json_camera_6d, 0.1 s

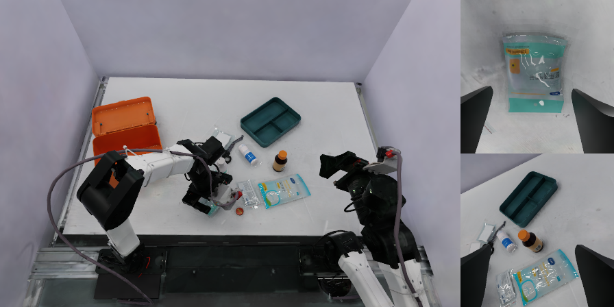R 295 23 787, -1 -74 67, 89 30 34, 86. L -81 144 960, 27 66 70, -53 71 -46, 86. Camera 940, 3 -52 -85
{"right": {"position": [0.295, 0.023, 0.787], "rotation": [0.453, -0.603, -0.657, 0.892, 0.298, 0.341], "gripper": 0.086}, "left": {"position": [-0.081, 0.144, 0.960], "rotation": [0.802, 0.244, -0.546, -0.531, 0.709, -0.463], "gripper": 0.086}}

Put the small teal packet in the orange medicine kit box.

{"right": {"position": [0.295, 0.023, 0.787], "rotation": [0.452, -0.603, -0.657, 0.892, 0.298, 0.341], "gripper": 0.086}, "left": {"position": [-0.079, 0.154, 0.976], "rotation": [0.781, 0.258, -0.569, -0.552, 0.712, -0.434], "gripper": 0.086}}
